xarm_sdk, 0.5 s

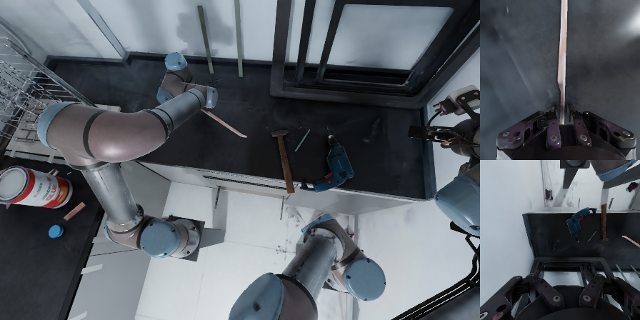R 379 -385 429, 49 -2 -87, 1 100 -1, 87. L 627 396 15, 1 0 -100, -89 45 -1, 25. Camera 76 -4 967, 29 14 -95, 17 -98 -9
right.set_servo_cartesian([378.6, -384.6, 428.6, -179.1, 29.1, 180.0])
right.set_gripper_position(844)
left.set_servo_cartesian([626.9, 395.7, 14.7, -179.6, -0.1, -116.9])
left.set_gripper_position(240)

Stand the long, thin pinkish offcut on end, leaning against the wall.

right.set_gripper_position(850)
left.set_servo_cartesian([627.3, 395.6, 12.1, -179.7, -0.1, -117.0])
left.set_gripper_position(233)
